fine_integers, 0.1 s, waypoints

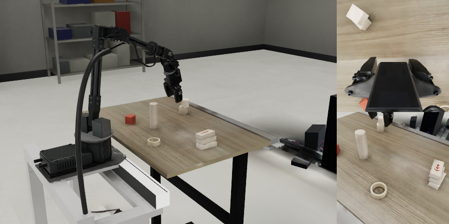R 353 101 104, 28 7 -96, -10 -99 -10, 56. Camera -418 -984 491, 54 78 -32, 82 -57 0
35333,10083,10402,-30189,1787,-4215,5600

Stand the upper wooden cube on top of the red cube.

35667,10340,10364,-30236,922,-4180,5600
